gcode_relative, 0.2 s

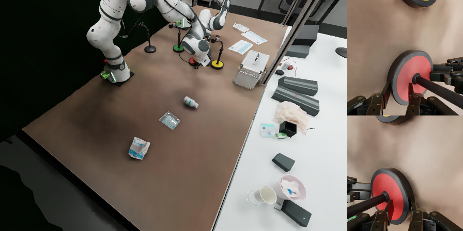R 432 -88 27, -31 52 -80, 39 -69 -60, 33. L 388 6 34, 17 -61 -77, 29 -72 63, 33. Camera 816 -1084 765, -29 49 -82, 85 52 1

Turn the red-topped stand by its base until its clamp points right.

T1 G91 G1 X4.8 Y3.3 Z-1.9 A0.0 B0.0 C0.0 S31.9
T2 G91 G1 X-3.7 Y-2.5 Z0.0 A0.0 B0.0 C0.0 S32.2
